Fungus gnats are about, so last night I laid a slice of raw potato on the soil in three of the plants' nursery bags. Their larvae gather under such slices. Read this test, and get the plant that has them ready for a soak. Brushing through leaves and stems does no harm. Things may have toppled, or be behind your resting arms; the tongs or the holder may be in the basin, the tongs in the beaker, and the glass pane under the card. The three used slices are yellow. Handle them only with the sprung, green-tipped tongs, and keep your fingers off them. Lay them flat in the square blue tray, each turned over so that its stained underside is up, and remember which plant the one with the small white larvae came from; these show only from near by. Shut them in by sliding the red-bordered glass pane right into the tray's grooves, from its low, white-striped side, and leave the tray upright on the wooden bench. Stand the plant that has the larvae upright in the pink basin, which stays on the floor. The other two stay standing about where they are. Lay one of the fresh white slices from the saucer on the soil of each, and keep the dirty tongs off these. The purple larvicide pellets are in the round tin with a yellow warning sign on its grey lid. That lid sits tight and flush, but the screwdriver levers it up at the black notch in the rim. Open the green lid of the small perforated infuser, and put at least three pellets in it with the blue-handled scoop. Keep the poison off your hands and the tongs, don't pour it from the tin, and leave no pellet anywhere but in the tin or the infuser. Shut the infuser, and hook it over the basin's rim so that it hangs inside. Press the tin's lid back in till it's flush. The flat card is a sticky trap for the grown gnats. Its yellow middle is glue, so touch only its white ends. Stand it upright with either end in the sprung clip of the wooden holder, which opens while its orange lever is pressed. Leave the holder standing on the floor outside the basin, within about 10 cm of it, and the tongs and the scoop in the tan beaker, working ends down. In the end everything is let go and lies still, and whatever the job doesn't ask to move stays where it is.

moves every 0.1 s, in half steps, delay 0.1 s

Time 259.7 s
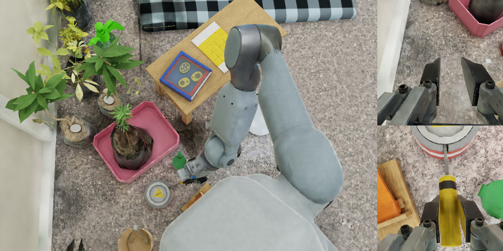C575 R500844289465592483455500589020e543701353 L417799238493571571600500510023e417665144

R507516504490500518490
R506516505490502518490e547524500
R505514504492502516490e545526498
R503514505492502516490
R502514504490502518490
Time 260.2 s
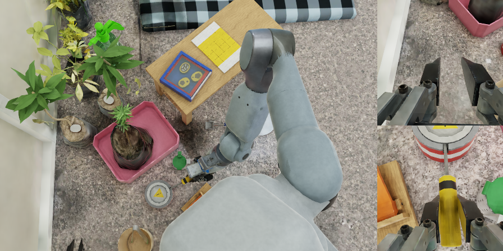C575 R501847289450583474455500589020e553708352 L417799238493571571600500510023e417665144

R502516504490502518490
R503514503493502518490
R502514504493500518490
R503516503490500518490
R501516506490502518490
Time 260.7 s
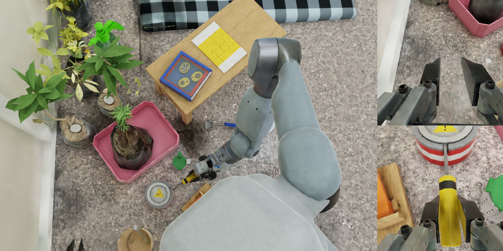C575 R501851289437571468455500589020e559715350 L417799238493571571600500510023e417665144

R499516504492502519490e543540479
R499516504493500518490e550542477
R499514504492502516490
R499514504492502516490
R512508510495502512490
